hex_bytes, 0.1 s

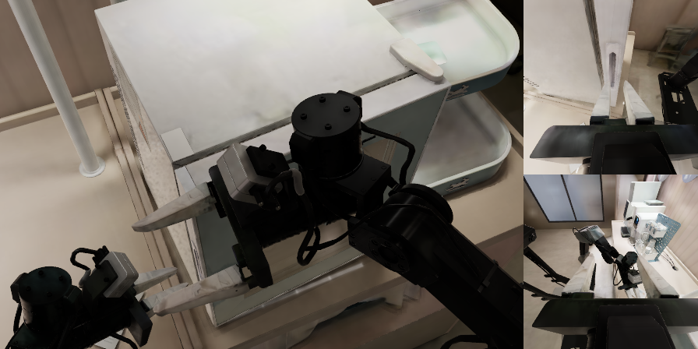R -95 445 216, -92 13 -36, -36 0 93, 73. L -123 699 312, 75 32 58, 61 1 -79, 25. Camera 956, 0 82 58, 100 -1 0

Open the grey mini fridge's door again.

8008008008008008003DF82480F8507EA7E480DC10
